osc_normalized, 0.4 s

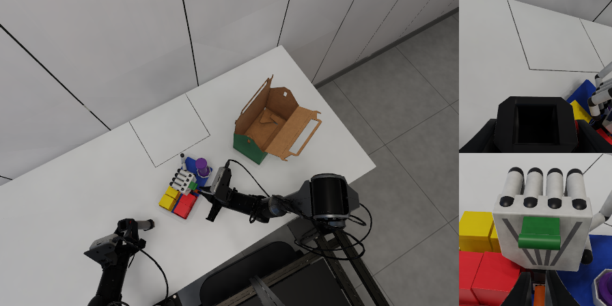R 275 11 115, 70 56 -43, 62 -78 -1, 7. L 277 255 184, 77 -44 -46, -25 -87 43, 44. Camera 79 19 1038, 27 -16 -95, -51 -86 0

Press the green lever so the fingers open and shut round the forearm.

[0.082, 0.048, 0.263, 0.012, -0.016, 0.195, 1.00, 0.110, 0.121, 0.004, -0.285, 0.120, 0.256, 0.99]
